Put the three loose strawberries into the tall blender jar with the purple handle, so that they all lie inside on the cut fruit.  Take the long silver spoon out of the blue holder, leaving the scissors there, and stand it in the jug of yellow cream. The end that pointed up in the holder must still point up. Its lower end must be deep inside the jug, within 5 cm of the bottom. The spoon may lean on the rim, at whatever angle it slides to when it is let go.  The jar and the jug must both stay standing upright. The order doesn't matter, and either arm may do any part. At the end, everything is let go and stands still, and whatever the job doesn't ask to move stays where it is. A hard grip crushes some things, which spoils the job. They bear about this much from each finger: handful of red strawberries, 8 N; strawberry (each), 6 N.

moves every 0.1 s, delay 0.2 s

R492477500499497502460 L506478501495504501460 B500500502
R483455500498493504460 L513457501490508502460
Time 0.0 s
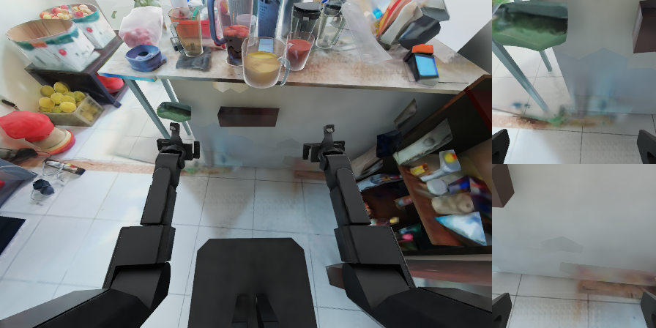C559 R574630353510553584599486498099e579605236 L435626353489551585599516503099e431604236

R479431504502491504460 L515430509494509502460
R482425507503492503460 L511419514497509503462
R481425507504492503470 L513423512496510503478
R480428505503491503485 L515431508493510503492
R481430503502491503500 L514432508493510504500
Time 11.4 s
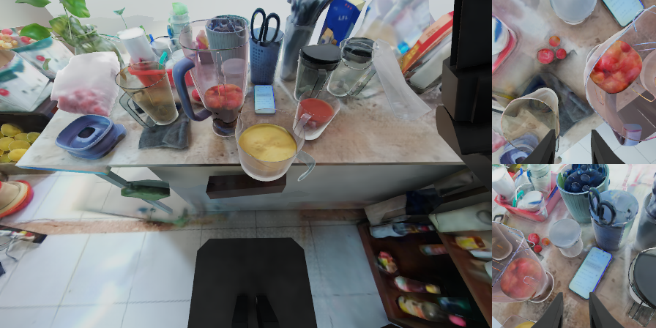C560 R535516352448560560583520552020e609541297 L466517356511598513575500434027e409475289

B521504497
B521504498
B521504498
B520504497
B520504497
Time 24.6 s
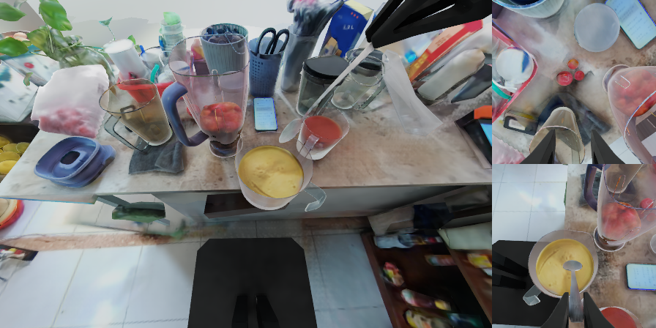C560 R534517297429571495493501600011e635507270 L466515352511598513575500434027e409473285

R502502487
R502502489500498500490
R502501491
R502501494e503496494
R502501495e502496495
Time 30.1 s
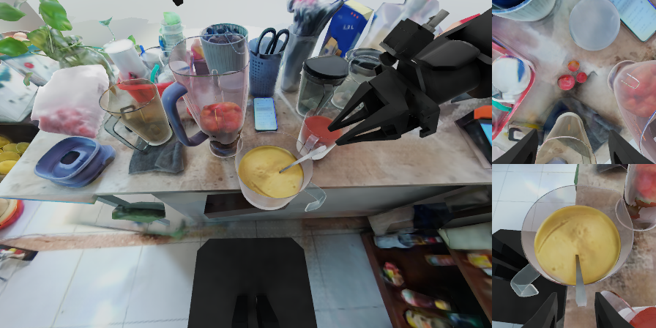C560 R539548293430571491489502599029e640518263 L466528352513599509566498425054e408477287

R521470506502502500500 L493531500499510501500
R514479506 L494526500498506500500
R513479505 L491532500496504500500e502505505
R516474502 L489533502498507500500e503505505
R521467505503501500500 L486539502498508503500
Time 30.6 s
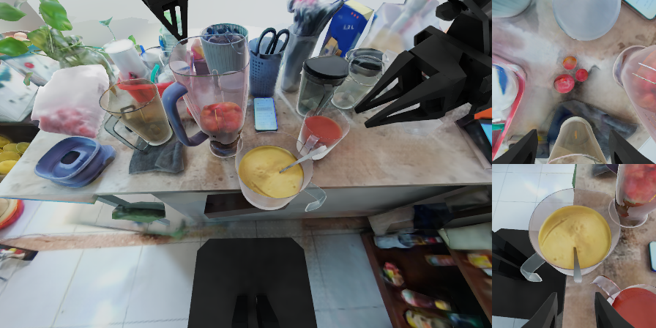C560 R545539293430571489488503599029e642514258 L465540352514599506552498415054e409480289

R514477506503502500500 L493523502499505501500
R506488505502502500500 L494528500497505501500
R501495500 L493533501498509501500
R501496500 L492540501497509501500
R501496500 L493532500497505501500
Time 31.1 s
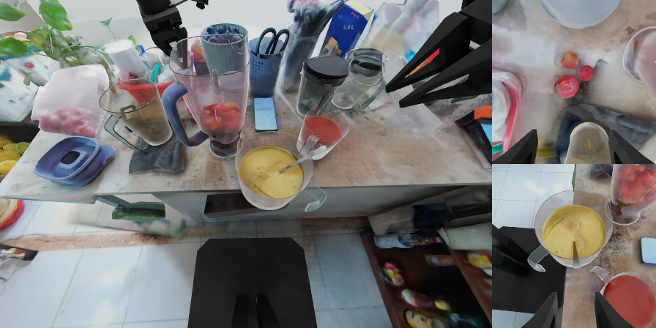C560 R550532294430571491489502599029e643511255 L461553352512599503539498408054e409484292

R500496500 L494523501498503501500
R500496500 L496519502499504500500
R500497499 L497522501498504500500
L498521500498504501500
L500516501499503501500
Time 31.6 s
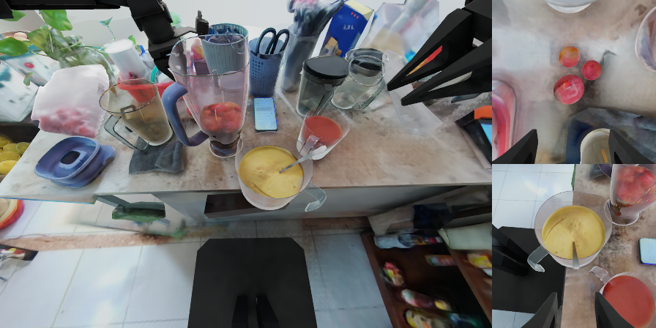C560 R550531294430571491489501599029e643511255 L458565352512599499530496405054e410491294

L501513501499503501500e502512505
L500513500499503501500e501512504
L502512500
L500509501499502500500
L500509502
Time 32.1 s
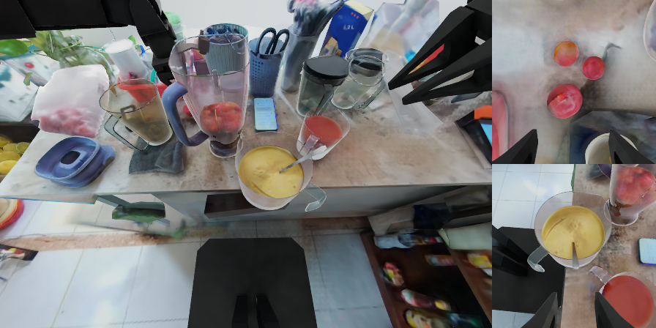C560 R551531294430571492489501599029e643511255 L456570351510599497526495404054e410495296

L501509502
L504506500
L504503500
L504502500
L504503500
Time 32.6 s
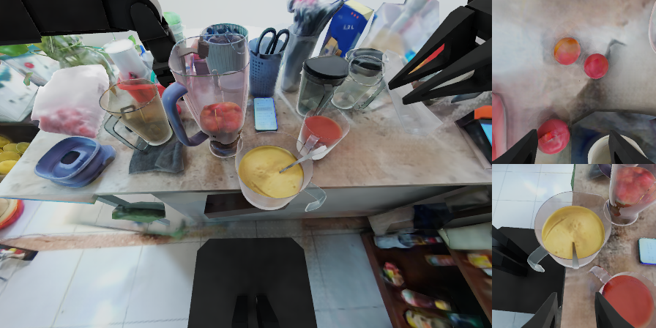C560 R551531294430571492489501599029e643511255 L455572352510599497525494403054e410496297

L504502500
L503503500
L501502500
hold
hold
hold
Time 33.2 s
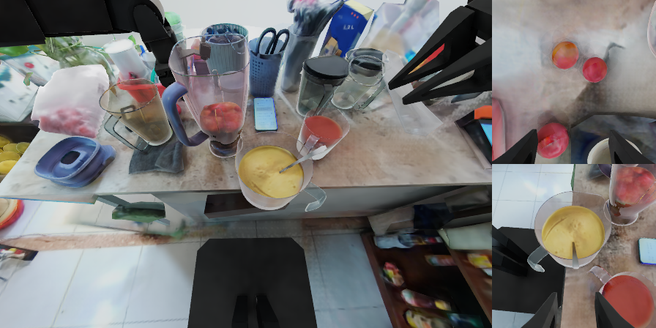C560 R551531294430571492489501599029e643511255 L456573351510599496524494403054e410497297

L495500501502494503500
L489500502503488505500
L487499497502487506500
L486497496503486506500
L481494497504485506500
L481492498504485506500
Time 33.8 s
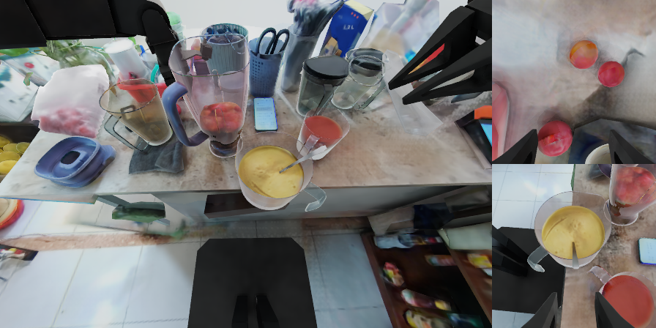C560 R551531294430571492489501599029e643511255 L455575354503600502543501410054e410496296

L482493498503486506500
L483494497503486506500e490497492
L483493498504486505500e490498492
L486495498503488504500
L489496497502491504500
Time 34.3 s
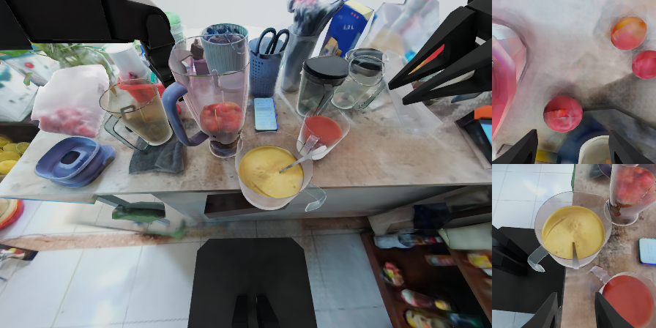C560 R551531294430571492489501599029e643511255 L447574354490599507565512425054e408495295

L490495498502492503500
L490494498502492503500
L489494498502491504500
L490494498502493503500
L494493499502498502500
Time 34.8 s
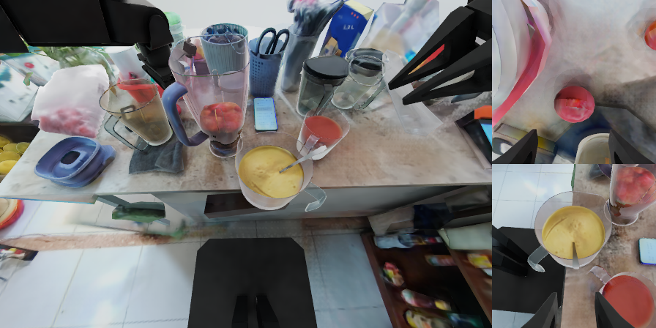C560 R551531294430571492489501599029e643511255 L443574354483598507577518439054e407495294

L496493499
L496493499
L497493499
L496493499
L497493499
L496495500
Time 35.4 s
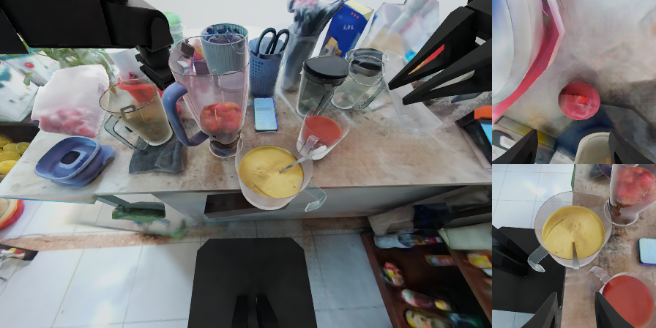C560 R551531294430571492489501599029e643511255 L443574354481598508577520439054e407495294

L496498499
L496500499
hold
hold
hold
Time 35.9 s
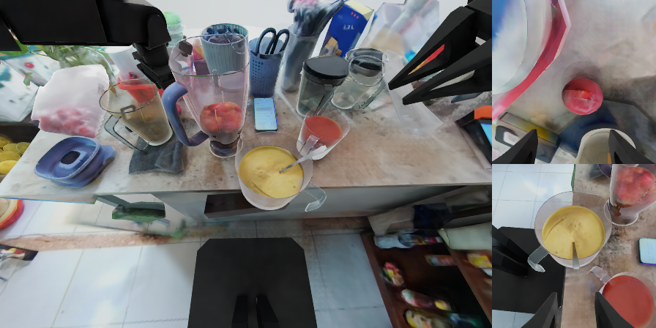C560 R551531294430571492489501599029e643511255 L442573354481598509577520440054e406494293

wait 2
L499513500
L498524500
L498531498
L498534495497499500500
L498524497e498519504
L499518500e499516503
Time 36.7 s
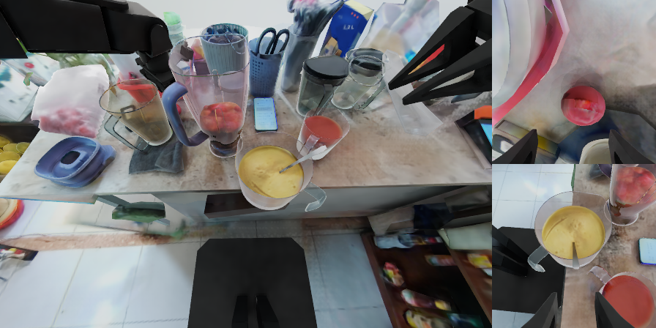C560 R551531294430571492489501599029e643511255 L441579354481598510577521439054e406496294

L501518500
L499518499
L499517499
L500517499
L500516499
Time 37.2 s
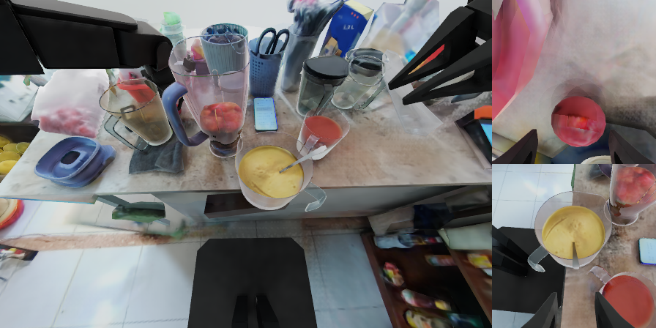C560 R551531294430571492489501599029e643511255 L441584354481598509577521439054e406501295

L501516499
L501515499
L501512499
L502510499e500510502
L502509500e500510501
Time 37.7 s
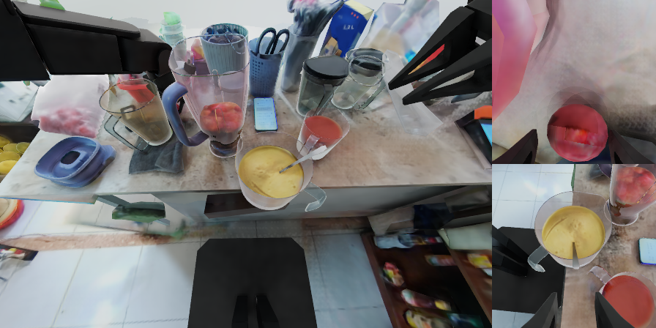C560 R551531294430571492489501599029e643511255 L440587354481598509577521440054e406503295

L504510498
L502507499
L502506500
L501506500
L500504499
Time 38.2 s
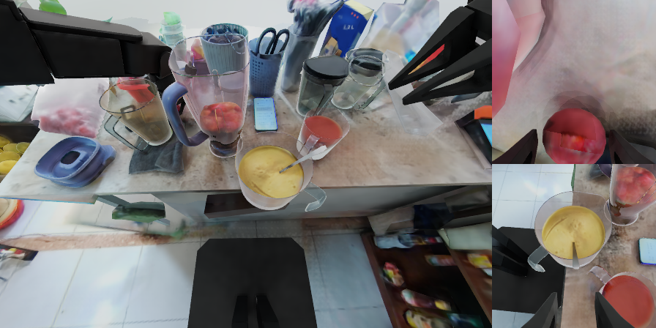C560 R551531294430571492489501599029e643511255 L440589354481598509577521440054e406504296

hold
hold
hold
hold
L501501500500500500490
L501501500500500500490
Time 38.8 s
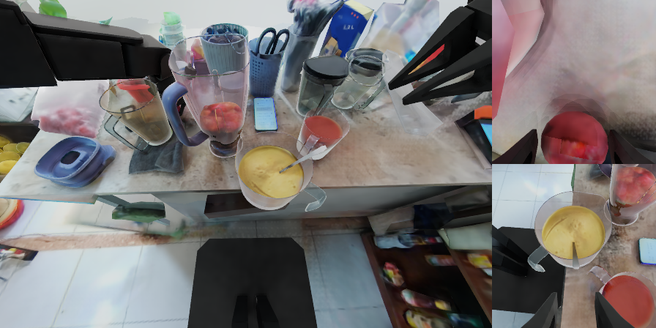C560 R551531294430571492489501599029e643511255 L440590354481598508578520440054e406505296

L500500500500500500493
hold
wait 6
L500476500
L500453500
L505433504503502498500
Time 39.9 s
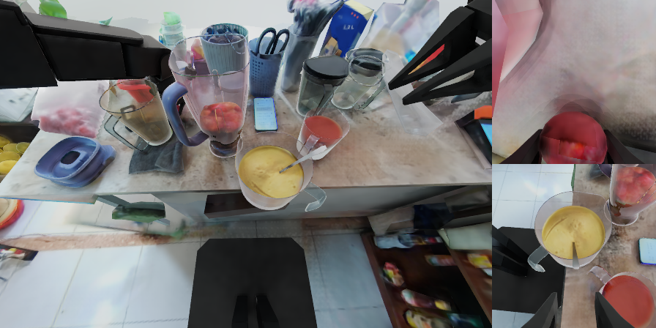C560 R551531294430571492489501599029e643511255 L439589353479598506578520440045e405503295

L505425505504502497500
L507432497502507496500
L512437493501513495500
L515436491502515494500e497461481
L515435492502515494500e500459480
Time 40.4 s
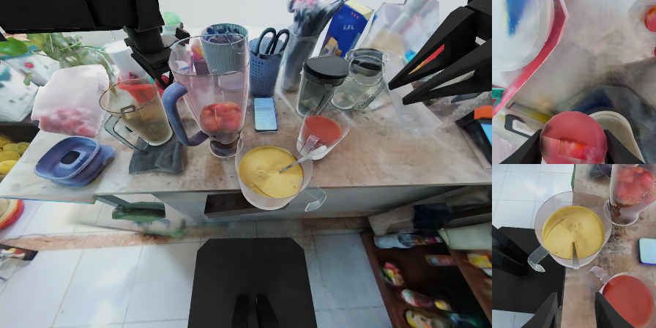C560 R551531294430571492489501599029e643511255 L444561351484599507572516432045e403490290

L512434492503515496500
L515440491501514495500
L523444487501515494500
L528444487503516493500e509468486
L531459483502514494500e512469488
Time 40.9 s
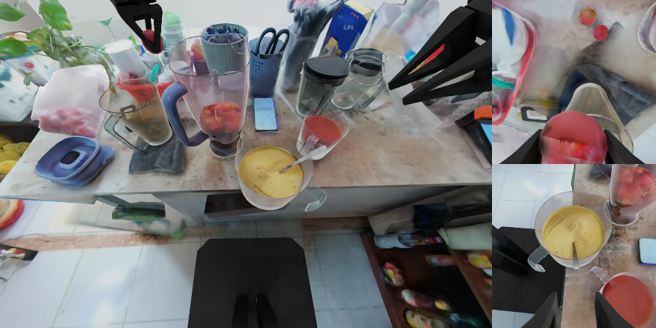C560 R551531294430571492489501599029e643511255 L452534345497600507552508415045e403477283

L530474484503511498500
L534487479500511498500
L524493483500509499500
L526493484501509499500e516478495
L531494481501509498500e518475494
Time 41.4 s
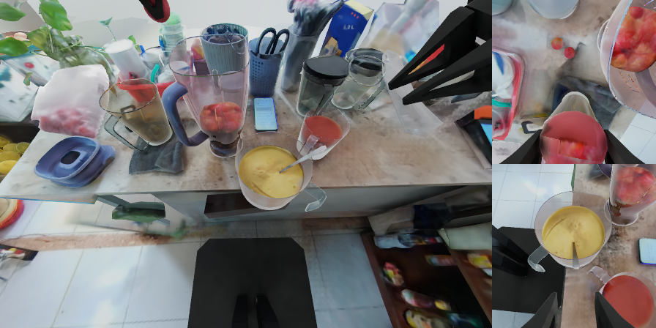C560 R551531294430571492489501599029e643511255 L465523338506600507537504407045e406469280

L531494477502510501500
L525499481500508500500
L520498484500506499500
L520496486501506499500
L520496485500506499500e511488498
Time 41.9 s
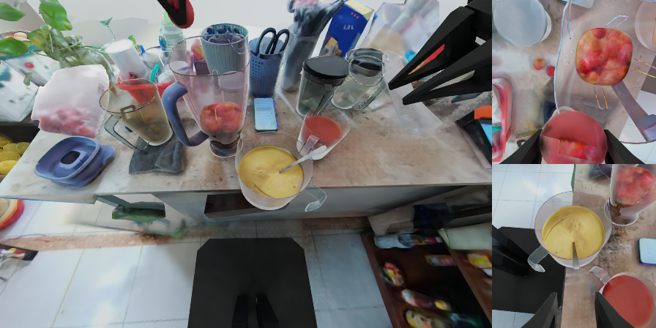C560 R551531294430571492489501599029e643511255 L476523331511599506527503404045e411464279

L518496487500505499500e511488497
L512495491502504501500
L510498491501504501500
L509498491501504501500
L510497492501504500500
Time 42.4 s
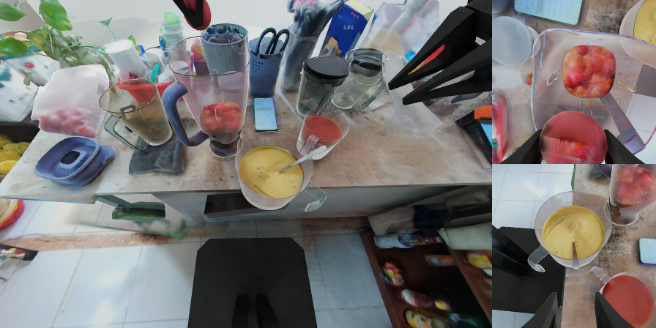C560 R551531294430571492489501599029e643511255 L483522327514599505521502402045e414462280

L510497492501503500500
L510497492501503500500
L508497493501503501500
L506496495
L504495496
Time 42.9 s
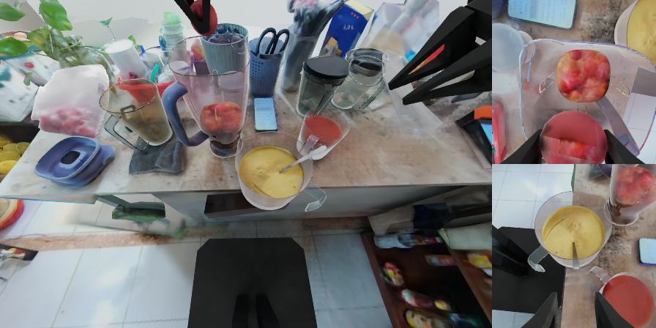C560 R551531294430571492489501599029e643511255 L485523326515599504519502402045e415461280

L504495496
L504495496
L503496497
L501498498
hold
